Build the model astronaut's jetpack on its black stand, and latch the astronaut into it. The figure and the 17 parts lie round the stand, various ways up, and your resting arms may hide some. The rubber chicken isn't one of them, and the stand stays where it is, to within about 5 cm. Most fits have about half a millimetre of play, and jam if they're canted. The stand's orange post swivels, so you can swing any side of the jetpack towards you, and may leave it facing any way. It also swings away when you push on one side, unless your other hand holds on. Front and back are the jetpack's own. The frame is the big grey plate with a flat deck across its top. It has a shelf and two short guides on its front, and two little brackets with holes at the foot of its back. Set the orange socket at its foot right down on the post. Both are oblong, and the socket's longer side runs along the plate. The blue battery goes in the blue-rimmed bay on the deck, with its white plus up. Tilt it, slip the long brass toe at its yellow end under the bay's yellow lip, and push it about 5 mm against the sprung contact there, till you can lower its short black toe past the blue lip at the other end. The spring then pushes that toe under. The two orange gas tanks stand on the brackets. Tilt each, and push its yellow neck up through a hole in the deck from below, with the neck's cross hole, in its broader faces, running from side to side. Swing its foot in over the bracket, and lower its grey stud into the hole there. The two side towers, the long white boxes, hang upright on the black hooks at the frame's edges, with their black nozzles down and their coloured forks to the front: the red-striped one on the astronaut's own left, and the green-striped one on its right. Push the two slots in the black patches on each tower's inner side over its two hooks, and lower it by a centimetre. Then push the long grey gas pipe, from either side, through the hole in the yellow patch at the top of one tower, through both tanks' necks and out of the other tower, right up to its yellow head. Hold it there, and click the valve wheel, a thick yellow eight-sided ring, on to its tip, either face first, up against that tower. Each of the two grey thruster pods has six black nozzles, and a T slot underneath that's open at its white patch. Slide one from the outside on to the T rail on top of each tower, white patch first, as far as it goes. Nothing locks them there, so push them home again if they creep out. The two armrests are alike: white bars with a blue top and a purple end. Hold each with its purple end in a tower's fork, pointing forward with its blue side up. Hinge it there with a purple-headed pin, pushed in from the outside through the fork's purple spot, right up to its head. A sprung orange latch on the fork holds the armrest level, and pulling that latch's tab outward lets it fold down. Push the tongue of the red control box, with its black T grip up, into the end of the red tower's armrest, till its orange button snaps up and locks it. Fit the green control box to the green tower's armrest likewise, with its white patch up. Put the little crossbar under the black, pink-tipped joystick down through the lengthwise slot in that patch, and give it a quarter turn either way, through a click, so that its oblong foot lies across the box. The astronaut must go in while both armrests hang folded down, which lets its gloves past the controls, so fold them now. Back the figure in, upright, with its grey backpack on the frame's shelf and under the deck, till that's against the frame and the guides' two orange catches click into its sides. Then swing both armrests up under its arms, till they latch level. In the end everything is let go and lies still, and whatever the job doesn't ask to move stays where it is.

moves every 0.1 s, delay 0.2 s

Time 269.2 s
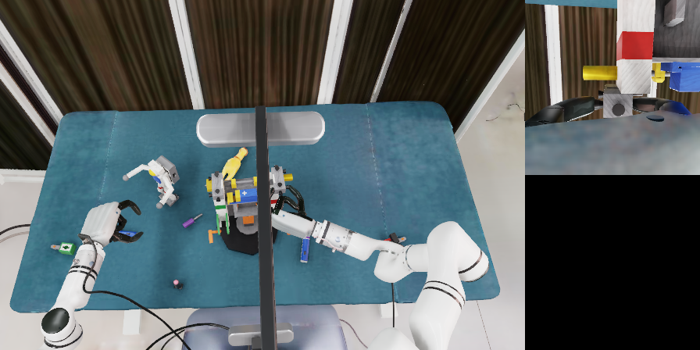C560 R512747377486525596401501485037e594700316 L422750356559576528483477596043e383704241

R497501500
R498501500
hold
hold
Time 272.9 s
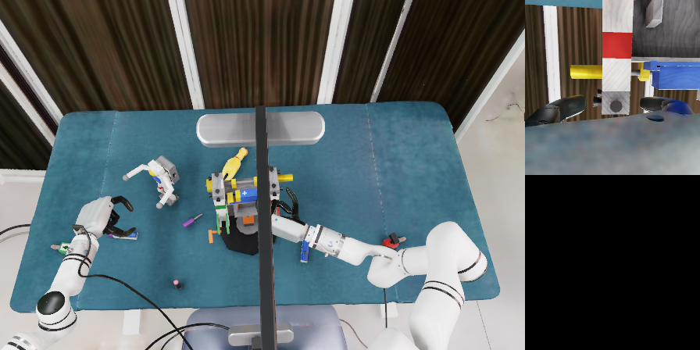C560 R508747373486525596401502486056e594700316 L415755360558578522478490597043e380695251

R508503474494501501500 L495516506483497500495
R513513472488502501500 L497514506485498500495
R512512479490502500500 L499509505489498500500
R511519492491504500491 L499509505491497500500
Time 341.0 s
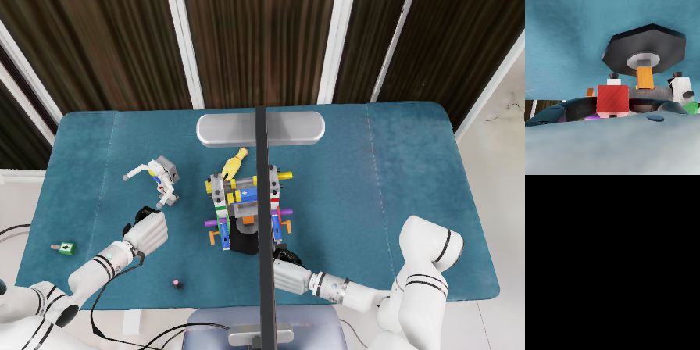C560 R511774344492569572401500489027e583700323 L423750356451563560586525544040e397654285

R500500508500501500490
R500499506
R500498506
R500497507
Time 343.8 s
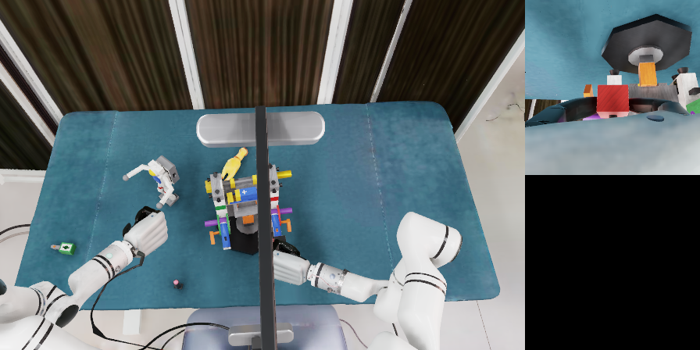C560 R511774349492570571401500489027e582698324 L423750356451563560586525544040e397654285

L528500495503507493511
R500500501500500501535 L529500493503507493529
R500499501500500500535 L533499491504508492528
R500499502501500500522 L531500492503507492516
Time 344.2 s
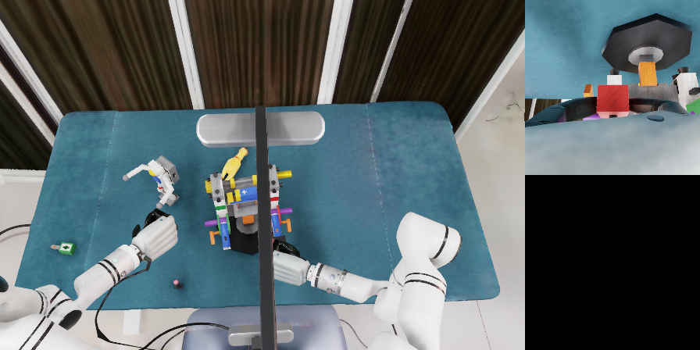C560 R511774349492569571401500489027e582698324 L431749354461563567591517537060e395658287

R501494494500500500506 L531499492504507493525
R501490488 L534499492505507492524
R502490487 L533500491503507492513
R503489487 L533501495503504494500
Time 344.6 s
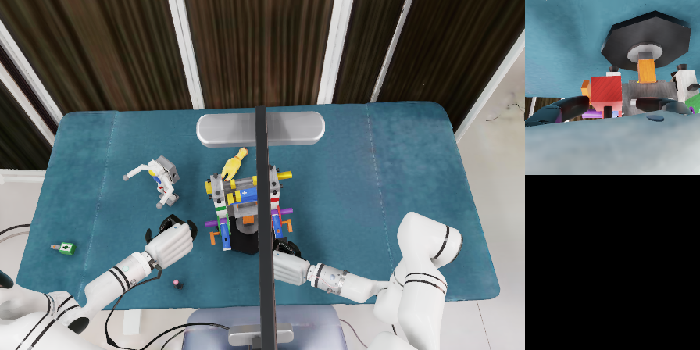C560 R511772348492569572401500489048e582697324 L444749352474561574596506528093e393665290

R503487486 L535501500504502496500
R502490488 L533502499502501495500
R512485490 L520503504501499497500
R521478490500500499500 L509504509501497499500
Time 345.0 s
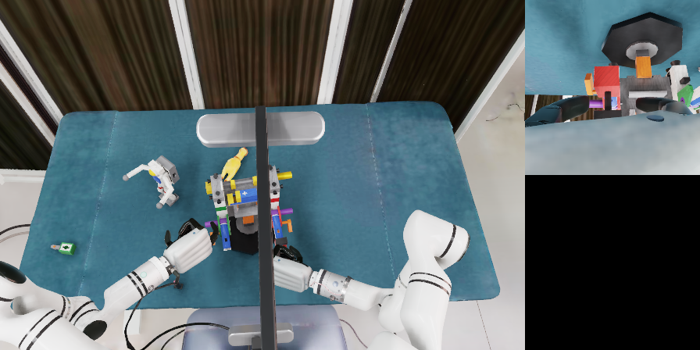C560 R511767343492569572401499489048e584693323 L456749351481558579597499524099e393674294

R524477492 L505503511501497500500
R527484502502502497500 L504501506
R531490511502505496500 L502500502
R533492515502506495500
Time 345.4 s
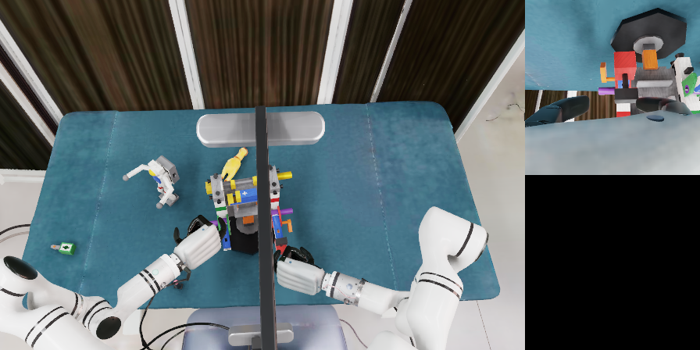C560 R518759340493569572401501489048e589686321 L459750355479557580596498527099e394679298

R521494509501504497500
R521495511501504496500
R527496515501506495500
R533495520502507493500
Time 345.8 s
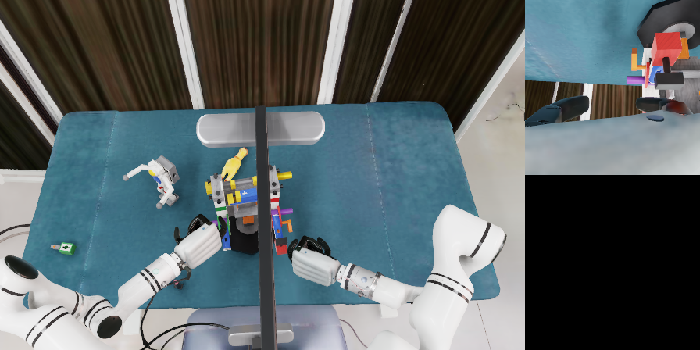C560 R529756345501567574400506496048e592678318 L459750355479557580596498527099e394679298

R521497512501505495500
R521497512501505495500
R526497515500507494500
R531495518501508493500
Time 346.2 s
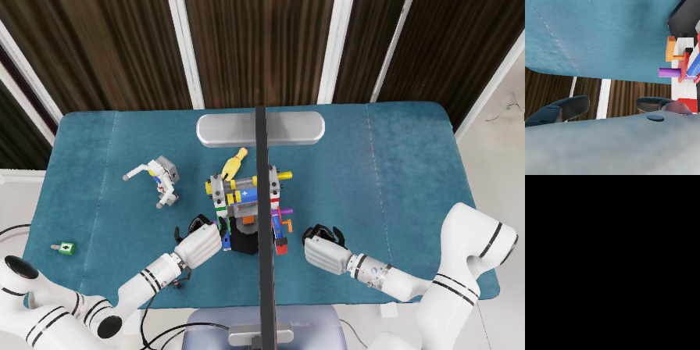C560 R538754352511565575401512504048e592672315 L460750355479557580596498527099e394679298

R521496512500505496500
R517497509500503497500
R517497509501503497500
R517497508501503497500
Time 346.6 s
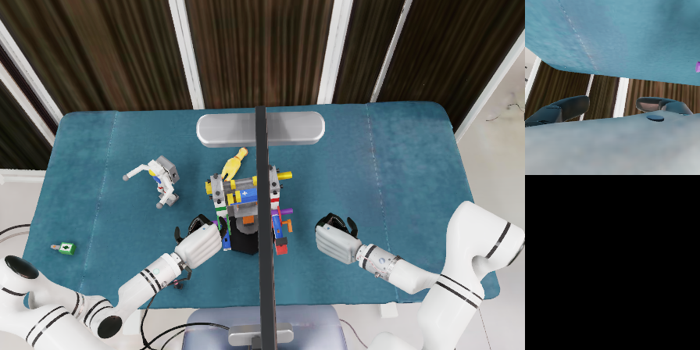C560 R547752358522563574403519513048e592667313 L460750355479557580596498527099e394679298

R514498506500503497500
R511498505
R509499504e504496495
R508499503501501498500e504497495
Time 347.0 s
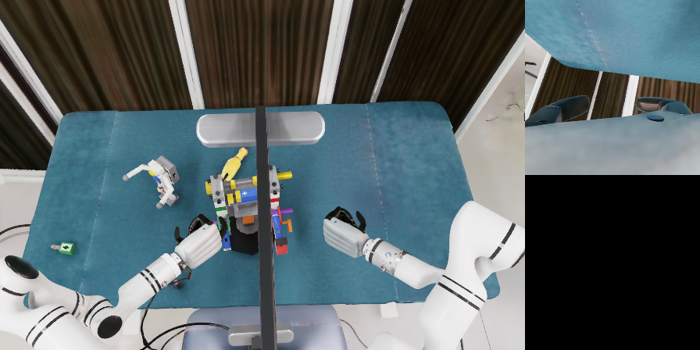C560 R553751361527562574404522516048e592664312 L460750355479557580596498527099e394679298

R507499502
R507499502500502499500
R508499503
R506500502
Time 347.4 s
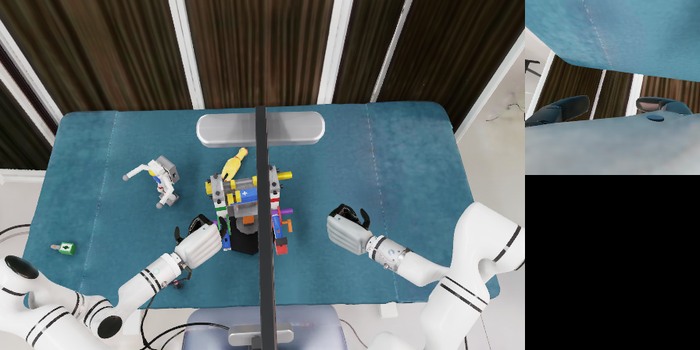C560 R555750363529560574404523518048e593663311 L460750355479557580596498527099e394679298

R503500500
hold
hold
hold
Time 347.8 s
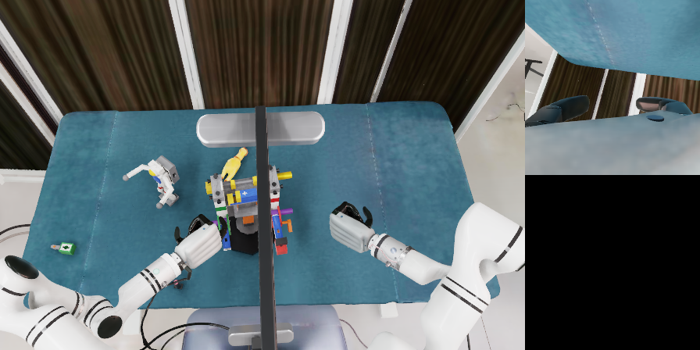C560 R557750364529560574405524519048e593663310 L460750355479557580596498527099e394679298

hold
L498502508
L496505516500501499500
L494506520
L494506520
L496504517
L497502515
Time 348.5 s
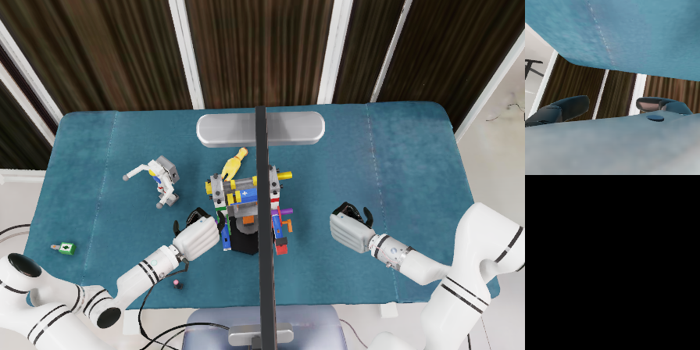C560 R557750364530560574405524519048e593663310 L458752361481558579596496526099e395679299

L495501516
L492500518
L491500521
L492500523
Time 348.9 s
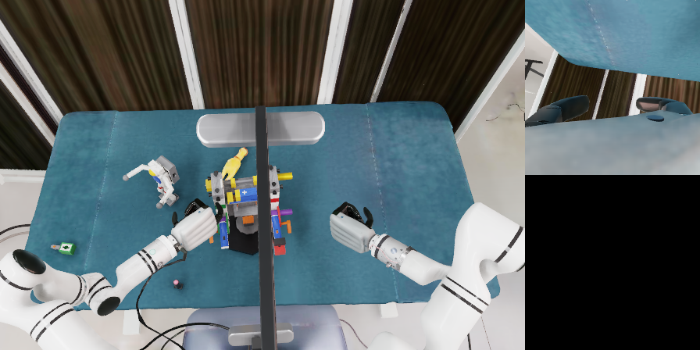C560 R557750364530560574405524519048e593663310 L456753367481558580597496526099e396679301

L494499521
L497499518
L498498501
L498497489
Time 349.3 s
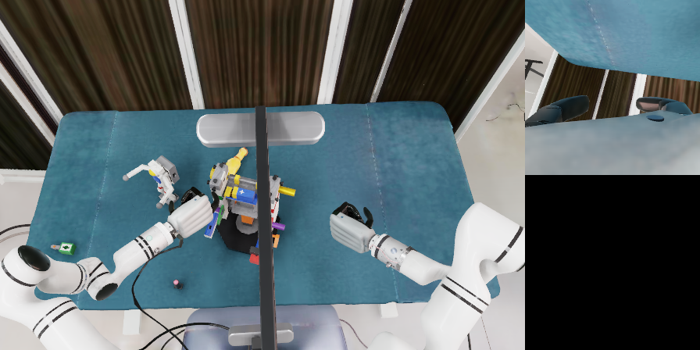C560 R557750364530560574405524519048e593663310 L454753375481558580597496526099e398678302

L497498486
L496498489
L498498489
L498498490
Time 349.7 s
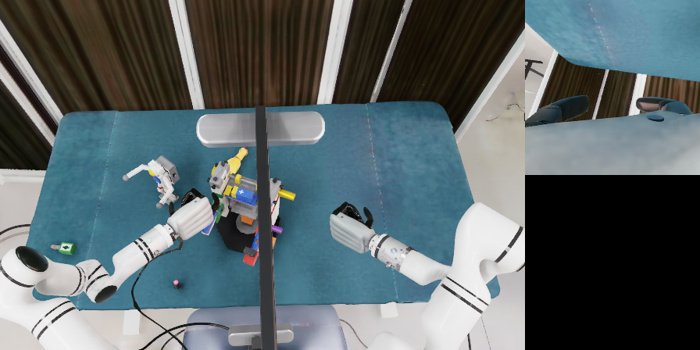C560 R557750364530560574405524519048e593663310 L454752372481557580597496525099e397678302

L498499492
L497499493
L497499493
L497499493
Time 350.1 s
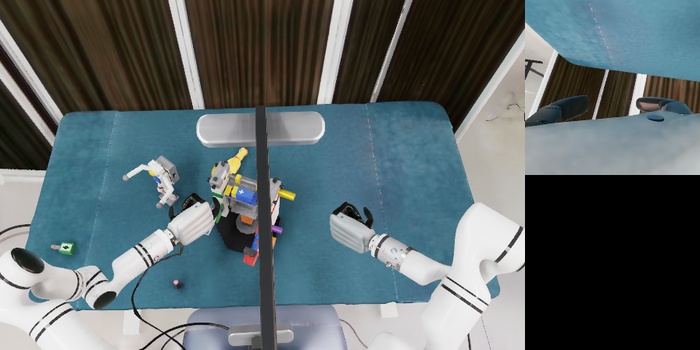C560 R557750364530560574405524519048e593663310 L455751369482557580597496525099e397676300

L497499495
L497500498
L496501500
L497501500
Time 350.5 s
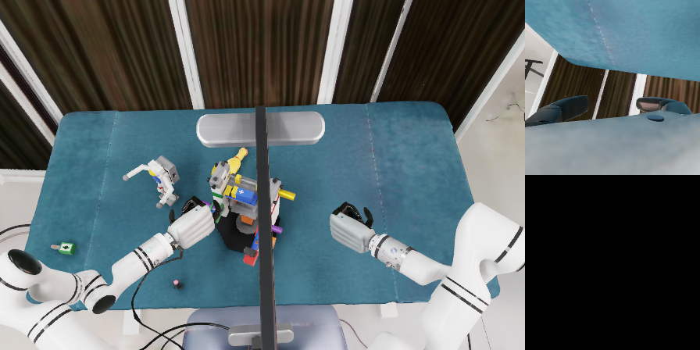C560 R557750364530560574405524519048e593663310 L455750367482557580597496525099e396676300

L497501500
L497501500
L497501499
hold
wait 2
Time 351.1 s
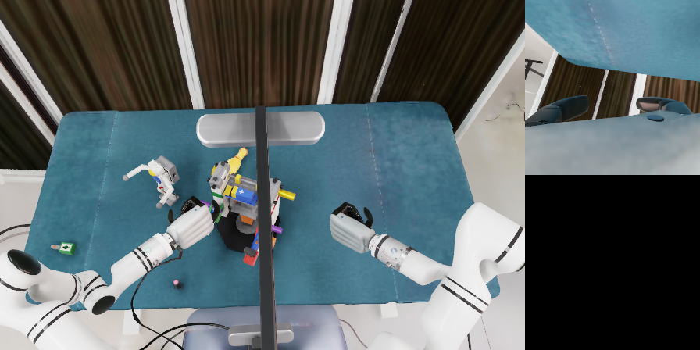C560 R557750364530560574405524519048e593663310 L454750366481557580597497526099e396676299

hold
L489503491499495499500
L478505481498489497500
L481506483497491497500
L480510496498491497492
L473513505499489498492
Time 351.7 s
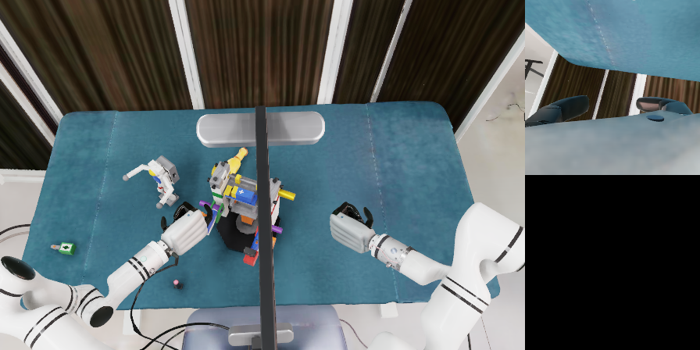C560 R557750364530560574405524519049e593663310 L449751362475558578594495534099e393678297

L469517507498488498500
L471516507499488499489
L470517508499488499490
L471517508499489498500
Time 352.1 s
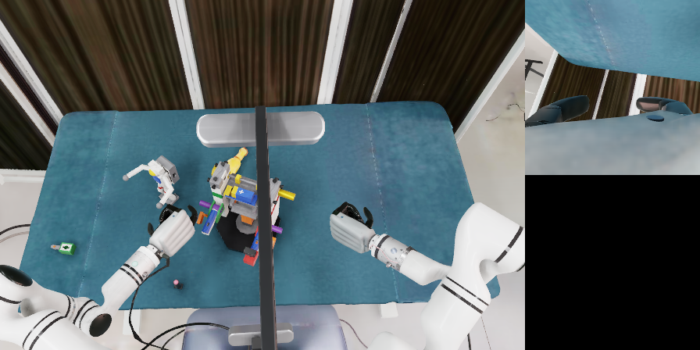C560 R557750364530560574405524519049e593663310 L438756363465560572588494548095e391682295

L470517508499489498491
L471517508499488499491
L471517507499489499500
L472517506499489498492
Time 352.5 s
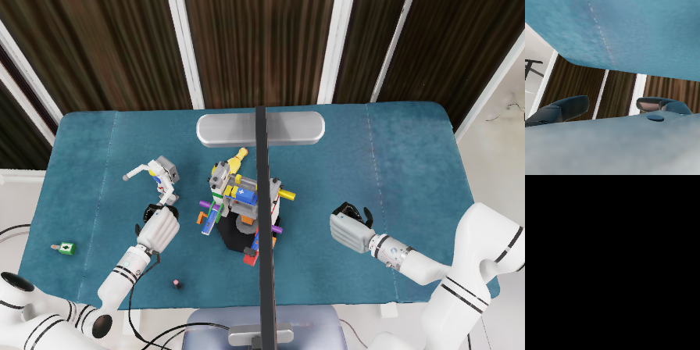C560 R557750364530560574405524519049e593663310 L425763365454562564578494562079e389688293

L469517505499489499491
L471517505499489499500
L470517504499489499491
L470518503499490499491
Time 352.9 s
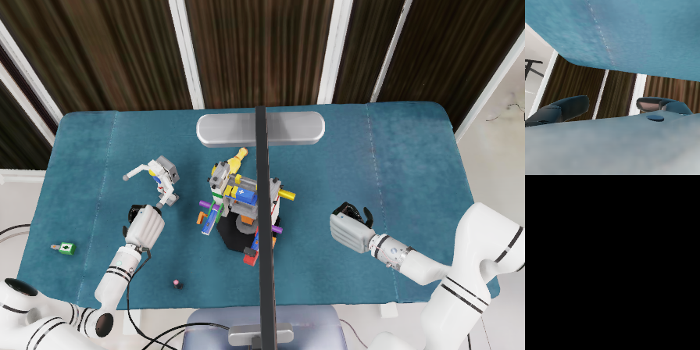C560 R557750364530560574405524519049e593663310 L413770367446563555568494573068e389693292

L470518502499490499500
L470518500499490499500
L471519499499490499500
L470519499499490499500
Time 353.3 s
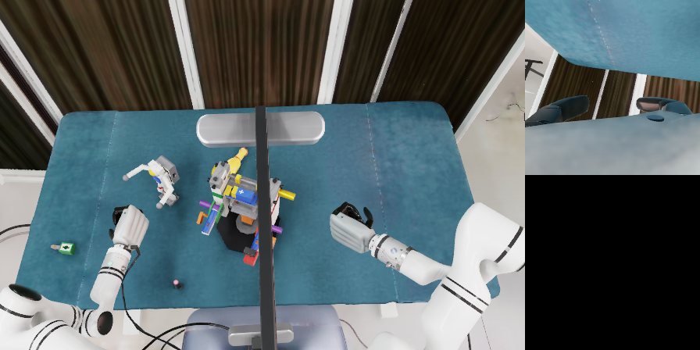C560 R557750364530560574405524519049e593663310 L400777368439565546556494583057e389699291

L471519498498490499500
L470519496498490499500
L472519495498490499500
L472519494498490499500
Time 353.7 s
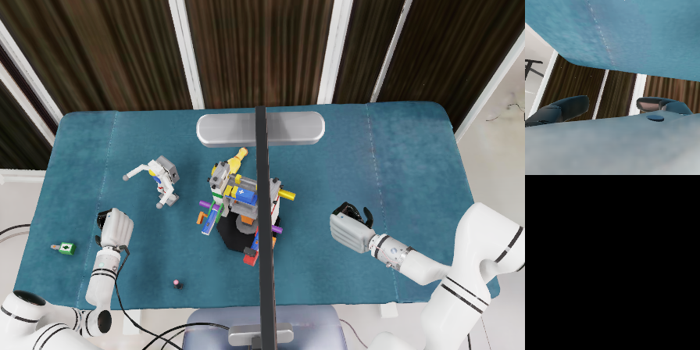C560 R557750364530560574405524519049e593663310 L387784366434566535543496590057e389704290

L473520494498491498500
L474519494499491499500
L483512496499494500500
L489511497499496499500
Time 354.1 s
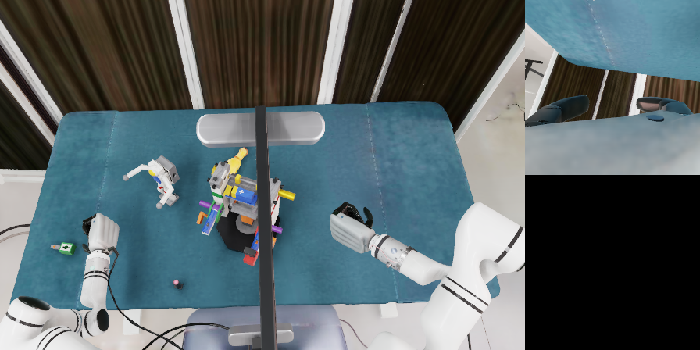C560 R557750364530560574405524519049e593663310 L375791363431568524531497595057e390708288

L488511498499496499500
L488511497499496499500
L491509498500496499500
L493507499500497499500
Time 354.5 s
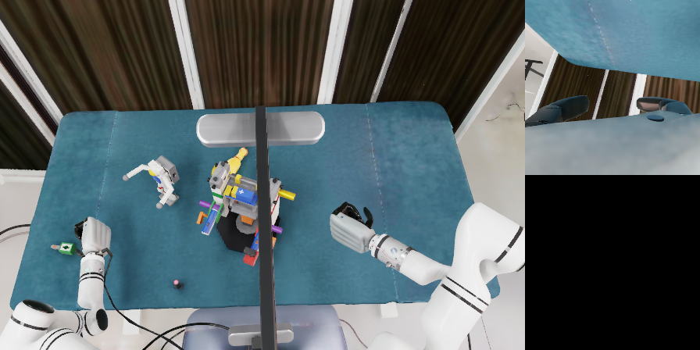C560 R557750364530560574405524519049e593663310 L369795362429568519524499597057e390711288

L495507499
L495506499499498499500
L495506499
L496505499500498499500
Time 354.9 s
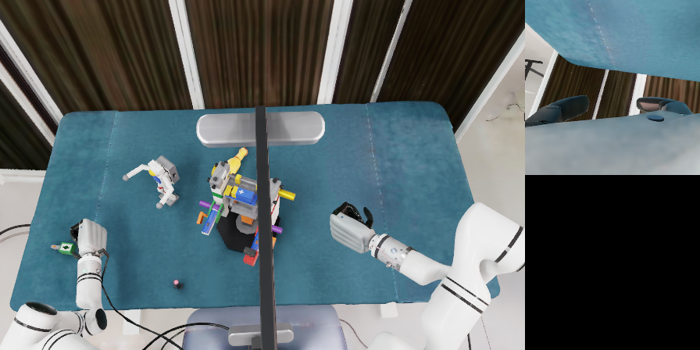C560 R557750364530560574405524519049e593663310 L366798361429569516521499598057e391713287

L496504499
L499504499
hold
L502502501
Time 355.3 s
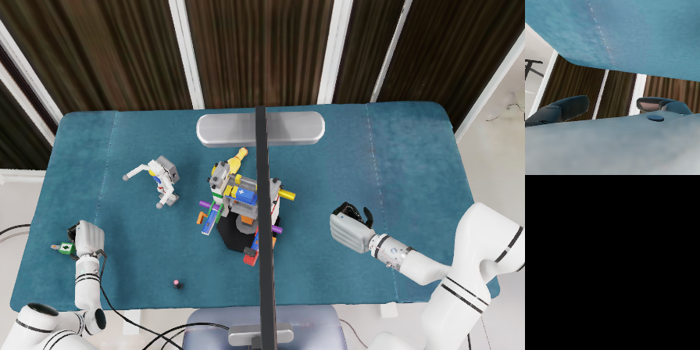C560 R557750364530560574405524519049e593663310 L364799360430569514519499598057e391714287

hold
hold
hold
hold
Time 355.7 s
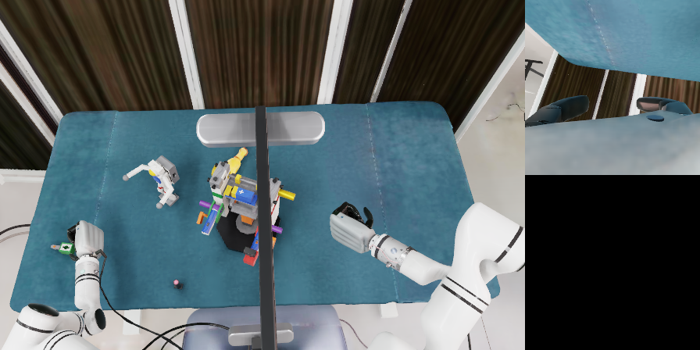C560 R557750364530560574405524519049e593663310 L364800360430570514519499598057e391715287

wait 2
L491508501499497499500
L484515501498494499500
L486512500498495500500
L491511502
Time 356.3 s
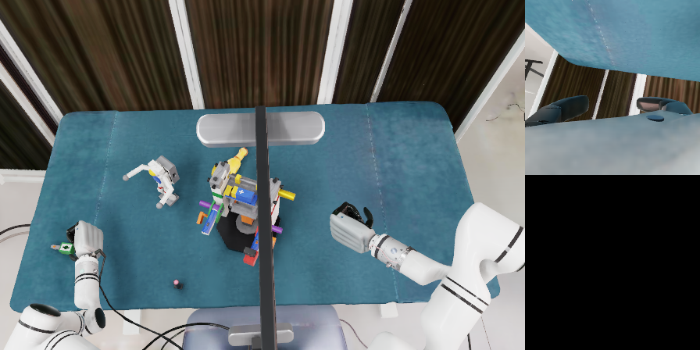C560 R557750364530560574405524519049e593663310 L361802360430570512516499599057e392716287

L490511503
L490511501
L493509499
L493507499
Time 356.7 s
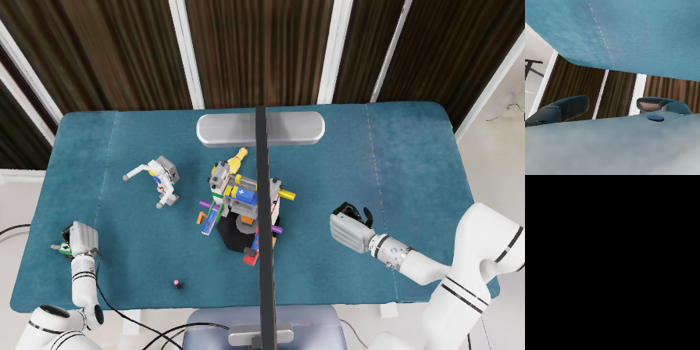C560 R557750364530560574405524519049e593663310 L357806361430571509513500599057e395720287

L494506500
L494506499
L495506499
L494506499
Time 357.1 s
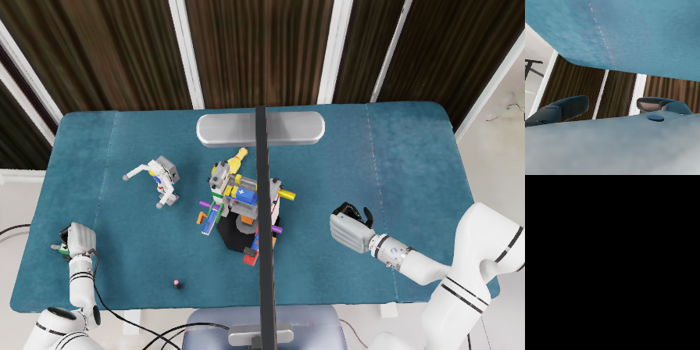C560 R557750364530560574405524519049e593663310 L355809362430571509513500599057e397724287

L495505499
L497504498500500500460
L499502498500500500460
L499501498500500500471
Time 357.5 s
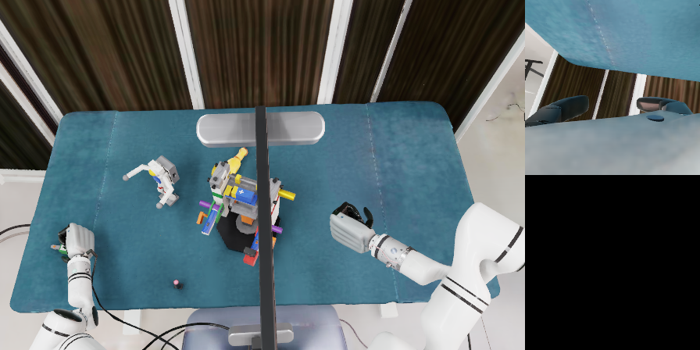C560 R557750364530560574405524519049e593663310 L353810362430571509513500599045e398726286

L500501498500500500479
L500501498499500501479
L499501499499500501479
hold
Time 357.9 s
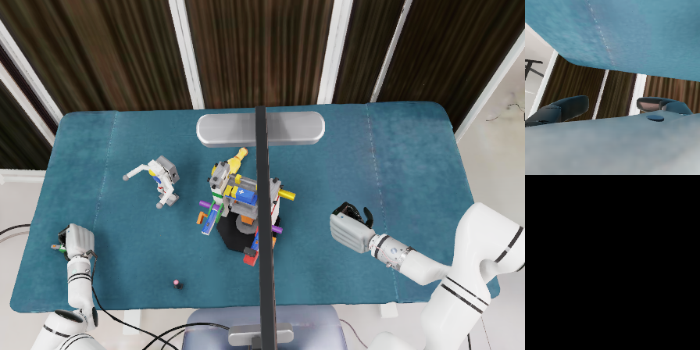C560 R557750364530560574405524519049e593663310 L353811362430571509513500599027e398726286

hold
hold
hold
L501489500
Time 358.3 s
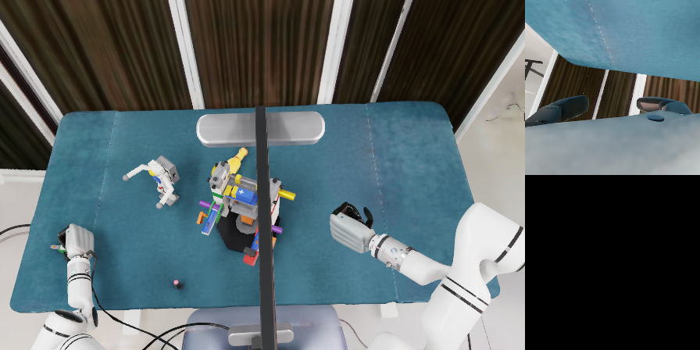C560 R557750364530560574405524519049e593663310 L352811362430571509513500599027e398725286

L501478500
L507462500503506503490
L513452500505513508490
L521463494503515507490
L524474491502513505490
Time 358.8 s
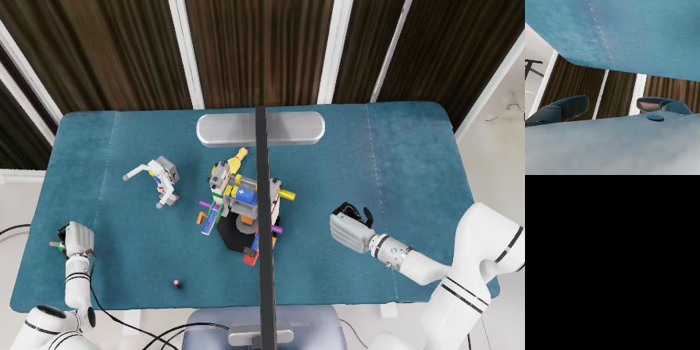C560 R557750364530560574405524519049e593663310 L356802361428568514519501598027e393717287

L524481491501511504490
L526483491501512503490
L529485490501513503490
L526488490500512502490
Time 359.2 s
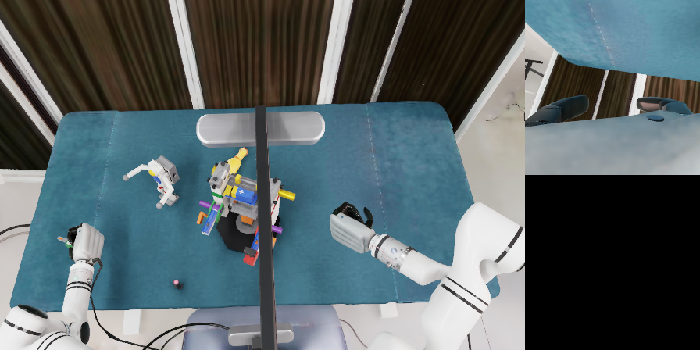C560 R557750364530560574405524519049e593663310 L367792358428563528537501593027e388709285

L526489490500512501490
L528488489500513502490
L526491491500512501490
L526492491499512501490
